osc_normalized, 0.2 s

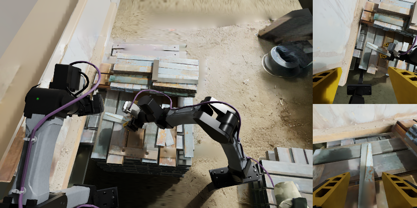R 335 124 44, 33 76 -55, 91 -41 -2, 66. L 278 254 294, 45 1 -89, 1 -100 -1, 93. Camera -96 56 889, 50 -8 -86, -17 -99 0

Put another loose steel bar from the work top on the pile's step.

[-0.004, -0.005, -0.090, -0.001, 0.001, -0.008, -0.42, 0.000, 0.000, 0.000, 0.000, 0.000, 0.000, -1.00]
